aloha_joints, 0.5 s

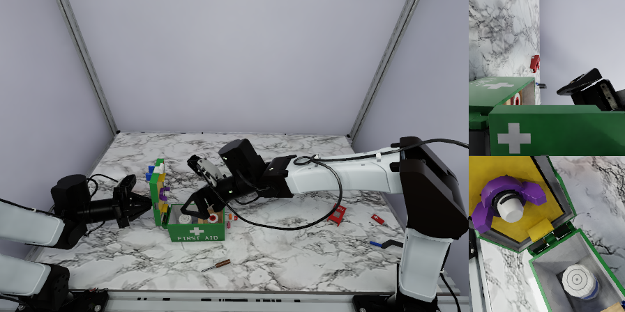R joints 62 109 79 -6 -20 16, 206 98 161, 7 83 -56, 84 -35 -41, 95. L joints -6 76 7 52 65 -73, 222 222 133, 31 -94 -12, 0 -13 99, 5. Camera -175 -1 643, 76 0 -65, 1 -100 1
[-0.099, 1.320, 0.127, 0.906, 1.141, -1.275, 0.05, 1.083, 1.910, 1.373, -0.105, -0.345, 0.285, 1.00]

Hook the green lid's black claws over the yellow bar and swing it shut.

[-0.099, 1.380, 0.114, 0.980, 1.143, -1.277, 0.00, 1.083, 1.910, 1.373, -0.105, -0.345, 0.285, 1.00]
